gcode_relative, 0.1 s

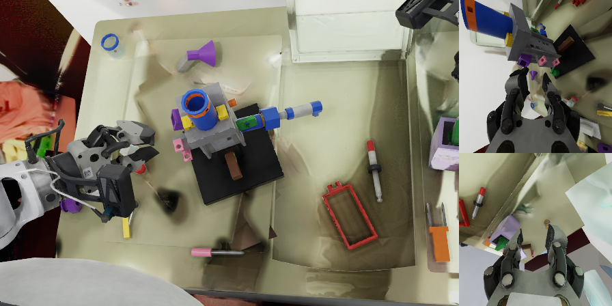R 490 -364 132, 14 2 -99, 73 -67 9, 47. L 342 104 188, 57 -67 -47, -60 6 -80, 24. Camera 105 -205 847, 31 25 -92, 11 -97 -23

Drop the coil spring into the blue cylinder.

T1 G91 G1 X0.0 Y-6.7 Z-6.0 A0.4 B1.2 C-0.1 S45.6
T2 G91 G1 X0.0 Y0.0 Z0.0 A0.0 B0.0 C0.0 S24.7
